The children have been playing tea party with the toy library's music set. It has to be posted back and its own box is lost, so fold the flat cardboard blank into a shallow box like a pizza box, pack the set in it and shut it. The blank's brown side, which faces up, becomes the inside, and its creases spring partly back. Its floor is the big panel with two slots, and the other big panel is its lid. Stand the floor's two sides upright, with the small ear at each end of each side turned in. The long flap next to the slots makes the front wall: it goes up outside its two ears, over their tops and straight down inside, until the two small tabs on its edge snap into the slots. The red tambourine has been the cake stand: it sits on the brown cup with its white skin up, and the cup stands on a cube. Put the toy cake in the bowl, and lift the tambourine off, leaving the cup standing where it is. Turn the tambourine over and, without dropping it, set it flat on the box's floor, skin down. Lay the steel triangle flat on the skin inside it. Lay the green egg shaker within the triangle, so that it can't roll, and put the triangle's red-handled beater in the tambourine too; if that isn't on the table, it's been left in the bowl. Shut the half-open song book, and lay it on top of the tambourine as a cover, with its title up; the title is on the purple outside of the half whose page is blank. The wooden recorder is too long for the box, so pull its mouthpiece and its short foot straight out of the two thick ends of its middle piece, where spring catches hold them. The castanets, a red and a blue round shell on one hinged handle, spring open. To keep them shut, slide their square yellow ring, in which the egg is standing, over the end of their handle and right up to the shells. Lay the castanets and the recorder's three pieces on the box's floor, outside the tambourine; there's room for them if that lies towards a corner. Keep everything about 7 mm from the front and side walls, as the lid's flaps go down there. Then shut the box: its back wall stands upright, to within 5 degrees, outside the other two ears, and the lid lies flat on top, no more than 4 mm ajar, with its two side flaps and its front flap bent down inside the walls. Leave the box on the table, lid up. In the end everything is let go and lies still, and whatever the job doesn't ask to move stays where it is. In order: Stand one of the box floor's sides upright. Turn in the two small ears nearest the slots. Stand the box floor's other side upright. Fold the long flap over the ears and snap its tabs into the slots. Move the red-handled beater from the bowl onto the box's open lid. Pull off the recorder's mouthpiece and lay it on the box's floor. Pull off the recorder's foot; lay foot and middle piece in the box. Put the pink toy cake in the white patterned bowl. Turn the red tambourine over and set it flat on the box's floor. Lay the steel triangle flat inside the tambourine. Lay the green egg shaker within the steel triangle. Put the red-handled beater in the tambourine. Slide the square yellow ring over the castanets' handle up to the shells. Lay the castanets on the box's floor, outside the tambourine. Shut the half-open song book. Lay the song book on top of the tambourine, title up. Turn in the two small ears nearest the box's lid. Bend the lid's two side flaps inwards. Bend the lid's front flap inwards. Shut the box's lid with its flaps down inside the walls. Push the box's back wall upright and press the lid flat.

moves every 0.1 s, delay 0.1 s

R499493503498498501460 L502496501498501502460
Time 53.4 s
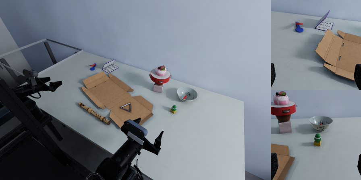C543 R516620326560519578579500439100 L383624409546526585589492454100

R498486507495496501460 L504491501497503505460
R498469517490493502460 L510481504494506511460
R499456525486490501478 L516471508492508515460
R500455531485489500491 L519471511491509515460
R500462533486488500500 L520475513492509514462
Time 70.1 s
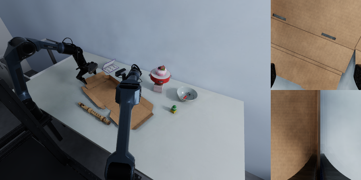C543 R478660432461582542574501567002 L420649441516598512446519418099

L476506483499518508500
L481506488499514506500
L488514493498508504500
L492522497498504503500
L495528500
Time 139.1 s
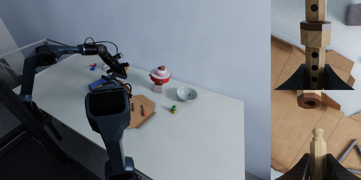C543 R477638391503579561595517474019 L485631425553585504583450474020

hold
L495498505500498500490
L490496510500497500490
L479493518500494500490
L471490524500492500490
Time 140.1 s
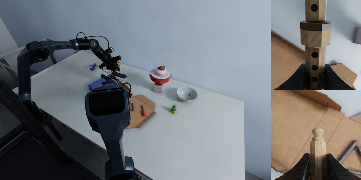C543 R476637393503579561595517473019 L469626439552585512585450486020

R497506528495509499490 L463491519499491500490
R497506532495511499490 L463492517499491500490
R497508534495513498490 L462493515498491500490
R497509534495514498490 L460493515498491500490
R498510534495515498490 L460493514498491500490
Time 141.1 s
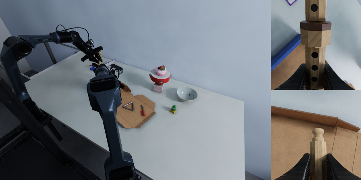C543 R472643416524584548581510442019 L440620454547585525587450506020

R501508514500511497490 L487500499498497499490
R501507512500510497490 L491500497498498499490
R502507510500508497490 L493500497498498499490
R502506509500507497490 L494500496
R502505507500506498490 L495500496
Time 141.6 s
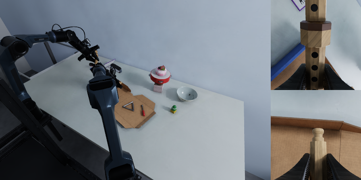C543 R471645421531584545574508433019 L436619456546585527586450509020

R503505507501507498490 L497501495
R502505507501507497490 L499501495
R503504506501506497490 L500502494
R503503504500504498490 L500502494
R503502502500502498490 L500502494
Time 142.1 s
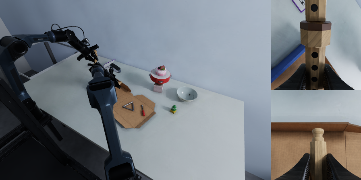C543 R470647424534583543570508429019 L435619456546585527586450509020

R503501501 L500501495
R504502501 L500501497
R504502501 L500501498
R503502501
R502501501
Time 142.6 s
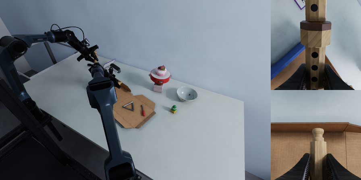C543 R470647424536583543570507429019 L435619455547585526586449510020

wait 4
R500502500
R501503501
R502508502
R503512503501501500490
R503518503
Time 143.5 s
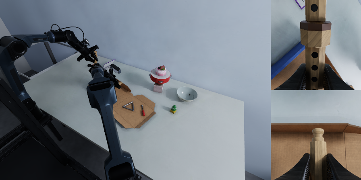C543 R471649424537583542569506428019 L435619455547585525586450510020

R502521503
R502522503
R501515502
R501513501
R502511501
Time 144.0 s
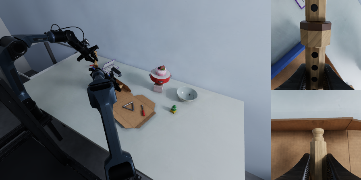C543 R471655425538582542568506427019 L435619455547585525586450510020

R501512501
R501513501
R501512500
R501510500
R501509500
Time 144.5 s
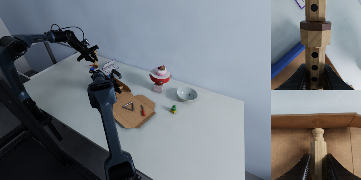C543 R471658425538582543568506427019 L435619455547585525586450510020

R501508501
R501507500
R501505500
R501504500
R501503500
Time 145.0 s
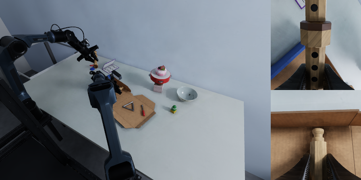C543 R471660425538582543568506427019 L435619455547585525586450510020

R501503500
R501503500
R502502500
R502502500
R501501500
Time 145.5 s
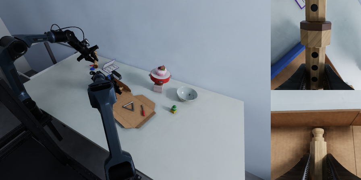C543 R471660425537582543569507428019 L435619455547585525586450510020

R501501499
R501501499
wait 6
R501501499500500500514
R500501499500500500508
R500497500
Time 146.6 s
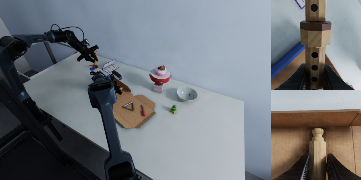C543 R472661424538582542568506427028 L435619455547585525586450510020

R498490502
R498478502 L504499497500501500490
R498465502 L507500494501503500490
R500453498501500502500 L515500487502508499490
R502448493499499503500 L523500479503513497490
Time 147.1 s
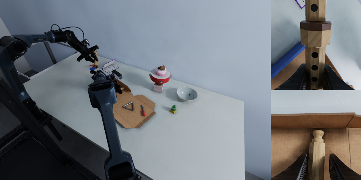C543 R472655424537583542568506427027 L436619453547585524586450508020

R503458492499499503500 L522500481503512497490
R504462486498498504500 L523498481504513496490
R504463480497496506500 L524498481504513496490
R505462474496495507500 L526497479505514495490
R505462471496494509500 L527497476505514495490
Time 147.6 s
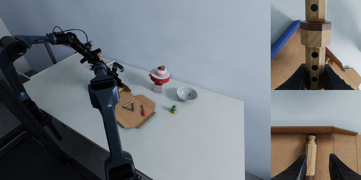C543 R475640418531586541570509429027 L444620444554582516584447490020

R505463469496493510500 L527497475506515495490
R503466470496492510500 L526497476506514495490
R503465472498490512500 L527497472506516494490
R502463475499488514500 L528497468507517493490
R500470483500490512500 L523497475506513494490
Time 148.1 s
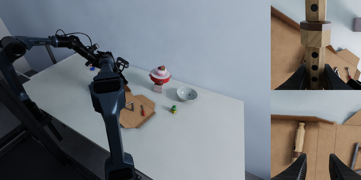C543 R479626407513592538574516435027 L454620433562578508576443469020

R499468487503489513500 L523497473506514494490
R498466488505487514500 L524497470507515493490
R497470491505489512500 L520497475506512494490
R496465493509488512500 L520496472506513494490
R496462493511487512500 L521496469507514493490
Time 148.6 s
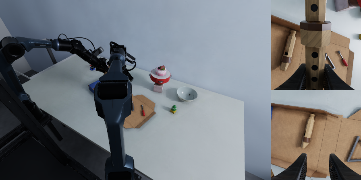C543 R480616403494590542578531445027 L461620422568573500564440452020

R496466495510489510500 L518496474506512494490
R495469503512490509500 L517497473506512494490
R495474508513491508500 L515497475506510494490
R496476510514491507500 L514497475506510494490
R496481509511494505500 L511497483504507496490
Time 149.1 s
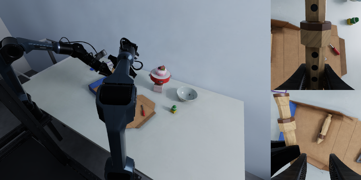C543 R481606402475582552579548461027 L467619409573568492549440436020

R497484512511495504500 L508498489503504497490
R499486514512496503500 L506498493503502497490
R500487516512496503500 L505498493503502497490
R500488515511496503500 L505498494502502498490
R500490514510497503500 L505498494502502498490
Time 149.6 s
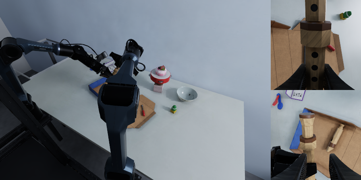C543 R481603406470575559578555470027 L469619406575566490543441432020

R499492510507498502500 L504498496
R499493509506498502500 L504498497
R500493510507498502500 L503499499
R501492511508499502500 L502499499
R501492510507499501500 L502499499
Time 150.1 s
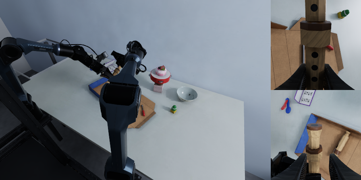C543 R482602409466569563577559477027 L469619405575565490542441431020

R499493507505499501500 L502499500
R498494505503499500500 L502499500
R498494504
R498494504
R498493504
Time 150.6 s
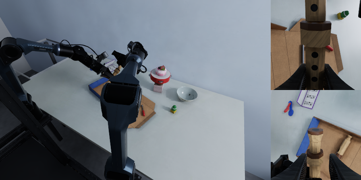C543 R483602410465568565577560478027 L470619405575565490542441431020

R498494503
R498495503
R498497502
R498497501
hold
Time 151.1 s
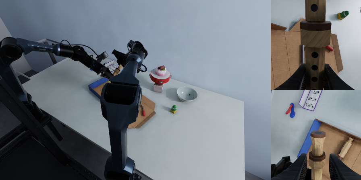C543 R483601411465566566577561480027 L470619405575565490542441431020

hold
hold
hold
R497503502500500500518
R495506505500500500518
R492512511500500500511
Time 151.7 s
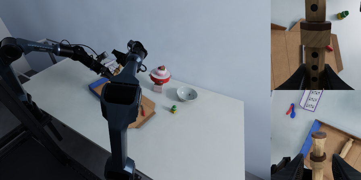C543 R482600412465566567577561480039 L470619405575565490542441431020

R491516514
R492515513
R494513511
R495509510
R496507509
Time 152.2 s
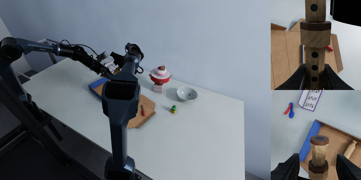C543 R479607417465566566577561480045 L470619405575565490542441431020

R496507507
R496506506
R497505505
R498504505501499500500
R498505505
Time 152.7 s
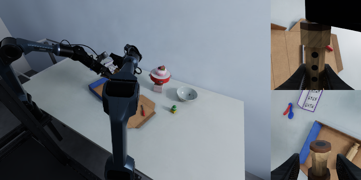C543 R477609419465566566577561480045 L470619405575565490542441431020

R498504504
R499502503
hold
hold
hold
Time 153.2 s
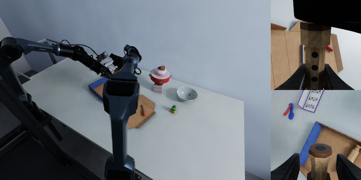C543 R477610420465566567577561481045 L470619405575565490542441431020

hold
R499501500500500500462
R499501500500500500462
R500501500500500500475
R500501499500500500487
